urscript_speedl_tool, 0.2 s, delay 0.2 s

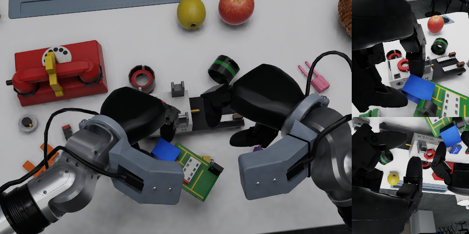R 71 596 196, -34 94 -10, -76 -21 62, 27, tips 4 66 127, 3 100 122, -41 42 60. L -28 657 185, 19 96 -18, -66 -1 -76, 30, tips 5 -66 119, 1 -110 126, -40 -49 61. Camera 776, 0 94 34, 100 0 0

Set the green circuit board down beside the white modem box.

speedl(in_tool([-0.005, -0.034, -0.017, 0.07, 0.11, 0.02]), a=5) # right
rq_move(165) # right
set_thumb([0.000, 0.000, 0.000]) # right
set_index([0.000, 0.000, 0.000]) # right
set_middle([0.000, 0.000, 0.000]) # right
speedl(in_tool([-0.002, 0.052, 0.140, 0.29, 0.18, -0.23]), a=5) # left
rq_move(218) # left
set_thumb([0.000, 0.000, 0.000]) # left
set_index([0.000, 0.000, 0.000]) # left
set_middle([0.000, 0.000, 0.000]) # left
